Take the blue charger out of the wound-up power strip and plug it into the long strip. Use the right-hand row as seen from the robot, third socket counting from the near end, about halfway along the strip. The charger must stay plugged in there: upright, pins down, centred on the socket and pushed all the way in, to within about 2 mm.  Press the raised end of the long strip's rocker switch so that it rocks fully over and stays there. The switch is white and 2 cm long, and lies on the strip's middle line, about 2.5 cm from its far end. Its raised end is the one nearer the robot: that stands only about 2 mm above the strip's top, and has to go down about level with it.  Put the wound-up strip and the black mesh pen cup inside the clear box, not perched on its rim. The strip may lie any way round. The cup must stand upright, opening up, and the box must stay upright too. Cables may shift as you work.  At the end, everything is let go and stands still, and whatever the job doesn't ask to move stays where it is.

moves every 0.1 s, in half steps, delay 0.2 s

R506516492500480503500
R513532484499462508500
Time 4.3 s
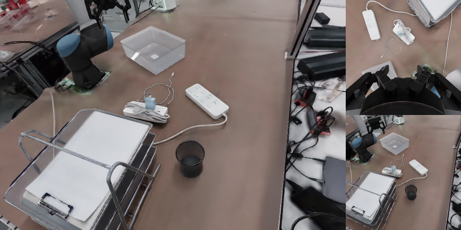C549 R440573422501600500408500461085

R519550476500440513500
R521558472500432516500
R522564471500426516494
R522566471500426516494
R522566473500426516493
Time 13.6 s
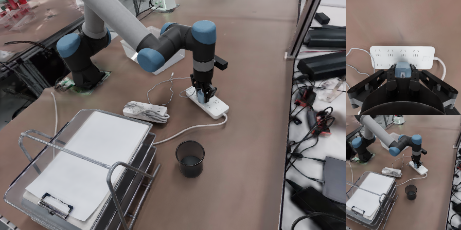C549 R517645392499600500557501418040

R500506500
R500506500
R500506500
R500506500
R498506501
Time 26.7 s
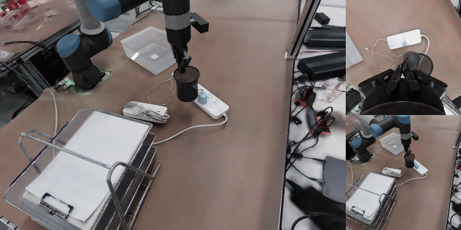C549 R497603391499600500540501408005

R462494643499446498495
R462494643499446498495
R462496643500446500495
R463496645500444500495
R463496645500444500495
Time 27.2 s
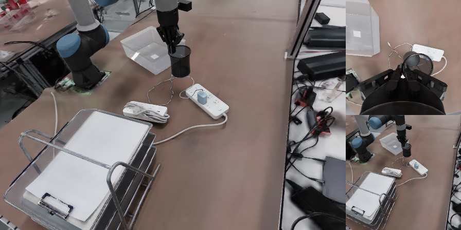C549 R488603424499600500575501434005

R463496645499444498495
R462498643500446497495
R462498643500446497495
R463498645500446500495
R463498645500444500495
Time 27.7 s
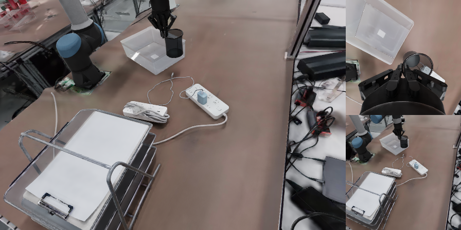C549 R480603458500600500596500473005

R462498643500444500495
R468498611500456500495
R478498582499470498495
R490498537500486500495
R496498517
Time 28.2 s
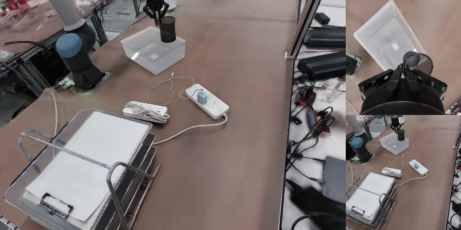C549 R472603488499600500599501513005

R500498497
R502496499
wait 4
R504534499499504498495
R507572496499506498495
R506614498
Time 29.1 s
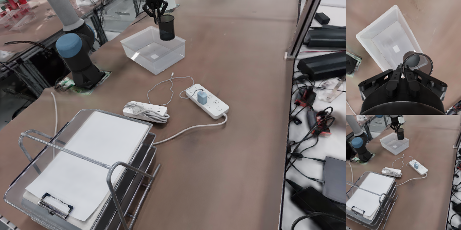C549 R471603491499600500599501517005

R502632499
R499618498
R497594500
R497556500
R497538500
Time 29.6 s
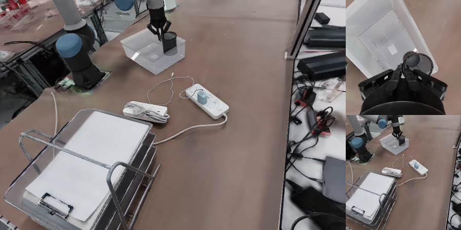C549 R472627491500600500599500514005

R497520500
R497516500
R497510500
R497506500
R497504500
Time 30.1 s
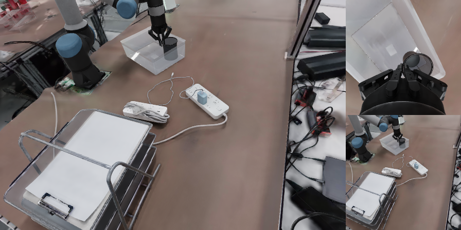C549 R472633491500600500599500514005

R497504500
R500504500
hold
hold
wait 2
R500500500500500500525
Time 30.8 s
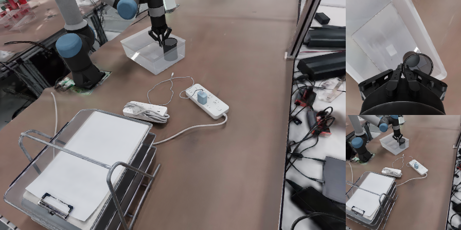C549 R472634491500600500599500514005

R500500500500500500525
R500500500500500500525
R500500500500500500513
R499460498
R500422497
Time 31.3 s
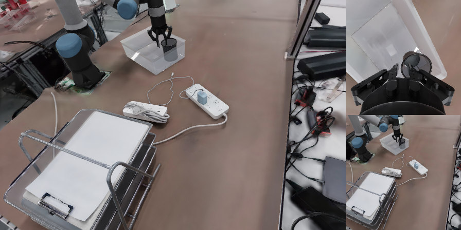C549 R472634491500600500599500514029

R497414463499522498500
R494434431497544497500
R490468393496568495500
R488486378496574495500
R485502365496580495507
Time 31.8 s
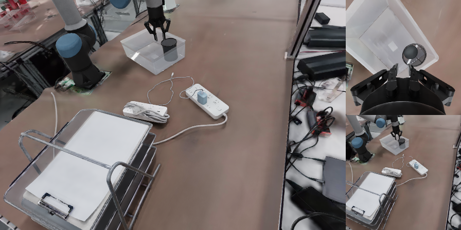C549 R471621485500600499600500502030

R485500368496580495507
R485500368495582497509
R485500368495582497500
R484502367493582495505
R484502367495580494500
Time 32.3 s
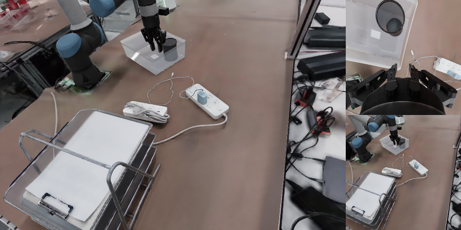C549 R468620453501600494578495438038

R485502368495580494506
R485502368496582495500
R487500367495582497505
R487500367495582497500
R487502364495580497505
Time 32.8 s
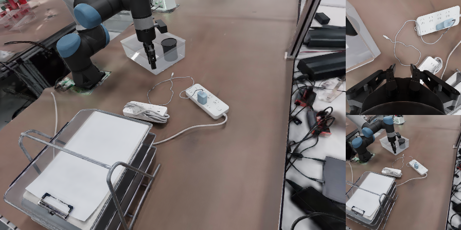C549 R465621423500599489524490404045

R485506363495580494500
R486518357496548495500
R486528357499520498500
R489528386
R493520414
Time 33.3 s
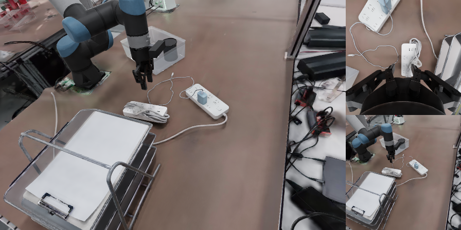C549 R461623391496599487471487405050

R498508457
R500502482
hold
hold
hold
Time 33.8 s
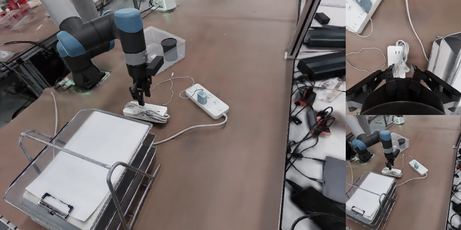C549 R460627378495599488471487405050

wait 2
R501530492
R497562484499504498500
R496580483
R495574488
R496548495
R496528501
R497508503501500502460
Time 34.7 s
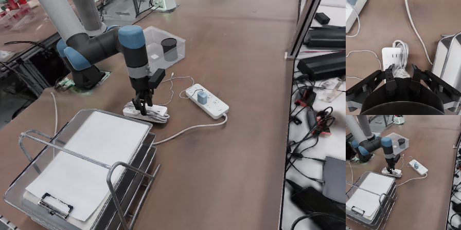C549 R460639374496599487469486406050

R497506503501500502460
R497504503501500502460
R497502503501500502466
R497502503501500502479
R497502503501500502479
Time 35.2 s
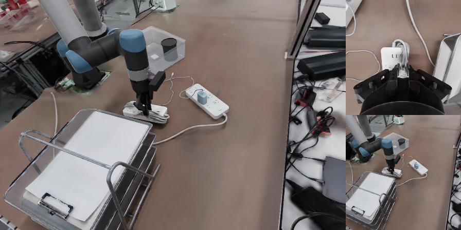C549 R460641374496599487469486406021

R498502501500500500479
hold
hold
hold
hold
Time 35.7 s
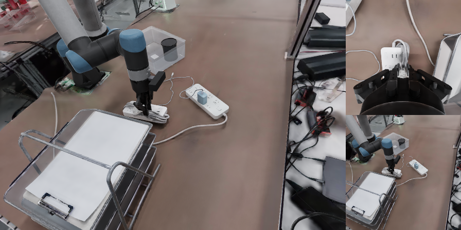C549 R459641374496599487469486406021

hold
R498476501
R498450501
R498416510
R499402517
R498390544
R496388566
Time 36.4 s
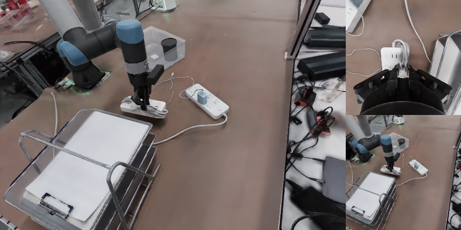C549 R459631376495599488469487406021

R493398590499494498490
R492412596499486498490
R492444604499460498490
R491466607499438498490
R490486611499424498490
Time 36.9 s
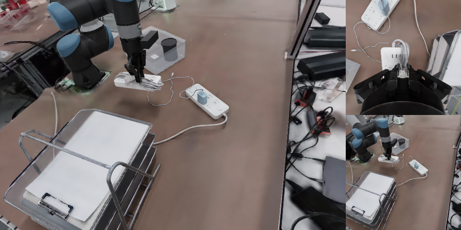C549 R457610394496599487475487404021

R491492613499424498490
R489496614500424500490
R489496614500424500490
R489496614499424498490
R489498614499422498490
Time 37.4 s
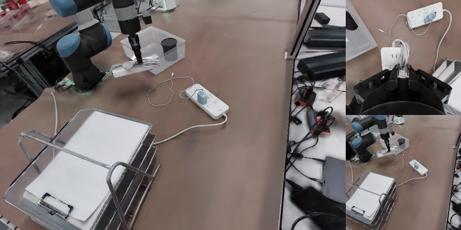C549 R454607419504599488532487406021

R489498614499422498490
R489496614500424500490
R489496614500424500490
R489498614500424500490
R488498615499422498490
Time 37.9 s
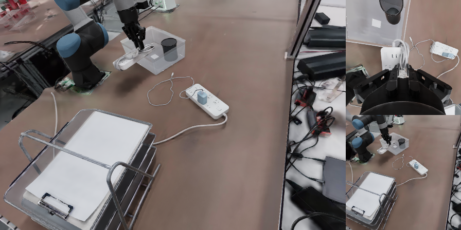C549 R452607446511599492580487442021

R488498615500424497490
R488498615500424500490
R488498615500424500490
R488498615500422500490
R489496614502422499490
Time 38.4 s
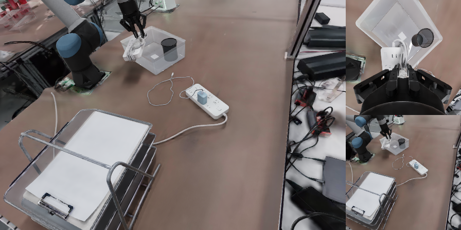C549 R449607472513599500599487499021

R491496613502424499490
R491494613500424497490
R494494589500442497490
R498492565500456497490
R502494530500480497490
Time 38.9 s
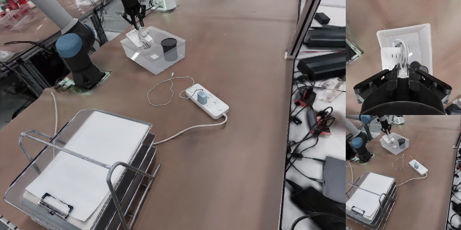C549 R446608498510599508582487556021

R503494513500492497490
R506494500
R504494502
R504494502
R504494502
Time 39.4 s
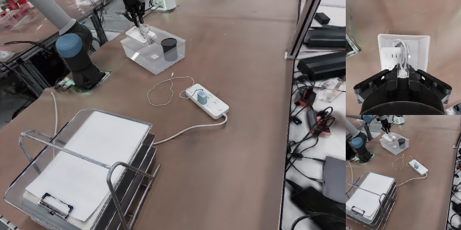C549 R445607504510599509574487566021

R503496500
R503496500
hold
hold
hold
hold
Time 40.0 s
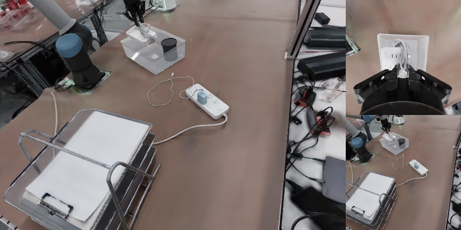C549 R446607504510599509574486566021

R500538500
R500574500
R497618500
R497634500
R496624498
R497598500
R494560500
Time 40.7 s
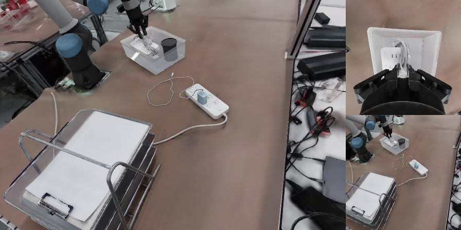C549 R446627504511599509574485566021

R494540500
R494522500
R496518498
R494512500
R494508500
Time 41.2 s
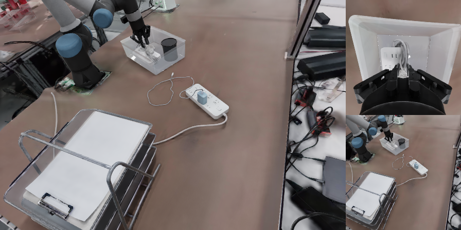C549 R446638504511599509574485566021

R494504500
R494504500
R494504500
R497504500
hold
hold
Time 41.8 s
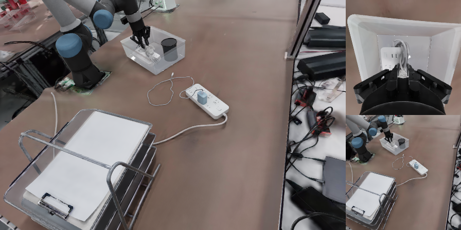C549 R446639504511599509574486566021

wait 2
R500500500500500500521
R500500500500500500521
R500500500500500500521
R500500500500500500514
R500468500
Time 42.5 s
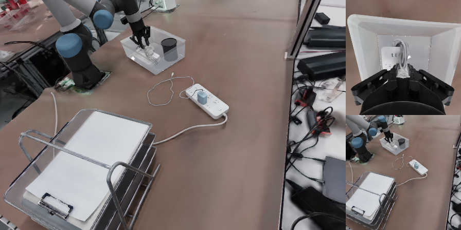C549 R445639504511599509574486566034

R500436500
R502400499500500500512
R503388500500500500512
R503404500500500500518
R503428500500500500507
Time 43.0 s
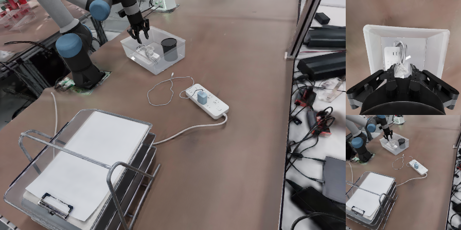C549 R445627504510599509574486566048

R500466500500500500506
R503482500
hold
hold
hold
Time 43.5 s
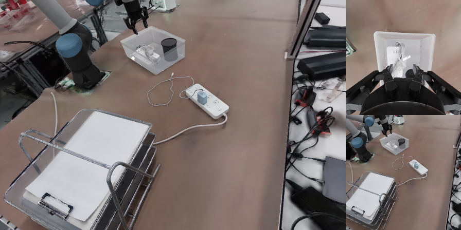C549 R445616504510599509574487566060

hold
hold
hold
hold
hold
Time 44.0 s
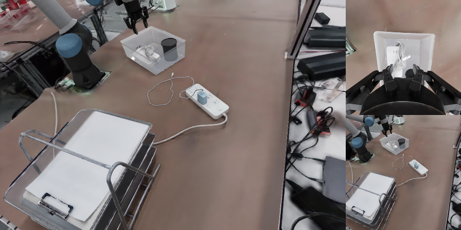C549 R446616504510599509574486566060

hold
hold
hold
hold
hold
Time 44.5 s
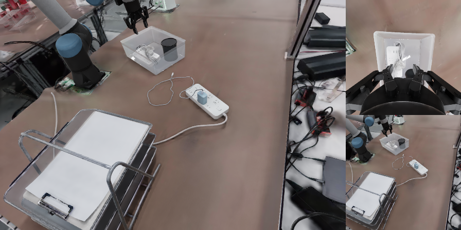C549 R446616504510599509574486566060

done
